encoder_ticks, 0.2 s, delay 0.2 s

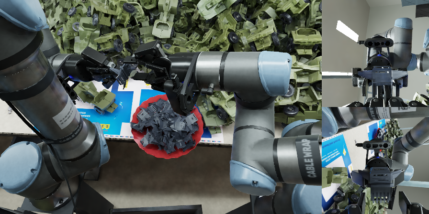R joints -8 -74 -144 19 83 -87, 227 100 336, 24 91 -33, 10 32 94, 52. L joints -59 -94 -129 -163 51 -73, 229 134 322, -27 -90 34, -10 -33 -94, 6. Camera -118 -10 731, 53 7 -85, 12 -99 -1
1960,1204,409,2260,2996,1059,52,1375,975,577,196,2624,1214,6

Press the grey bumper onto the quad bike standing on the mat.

1948,1167,418,2292,3011,1054,52,1375,975,577,196,2624,1215,0
